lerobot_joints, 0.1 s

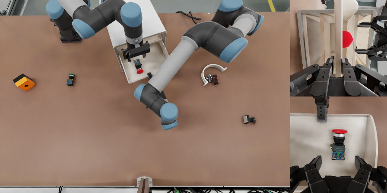R joints -138 -72 90 -107 -90 22, 357 -27 226, -1 0 -100, 34 -94 0, 68. L joints -221 -23 38 -13 -151 90, 434 44 157, -94 -34 2, 3 -3 100, 14. Camera 834 32 938, -34 -2 -94, 0 100 -2
{"right_j1.pos": -138.1, "right_j2.pos": -72.1, "right_j3.pos": 90.1, "right_j4.pos": -107.4, "right_j5.pos": -90.0, "right_j6.pos": 22.3, "right_grip.pos": 80, "left_j1.pos": -220.9, "left_j2.pos": -22.5, "left_j3.pos": 38.2, "left_j4.pos": -13.3, "left_j5.pos": -150.7, "left_j6.pos": 90.0, "left_grip.pos": 16}

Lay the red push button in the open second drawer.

{"right_j1.pos": -138.1, "right_j2.pos": -72.3, "right_j3.pos": 89.8, "right_j4.pos": -107.2, "right_j5.pos": -90.0, "right_j6.pos": 22.2, "right_grip.pos": 80, "left_j1.pos": -220.9, "left_j2.pos": -22.5, "left_j3.pos": 38.2, "left_j4.pos": -13.3, "left_j5.pos": -150.7, "left_j6.pos": 90.0, "left_grip.pos": 0}
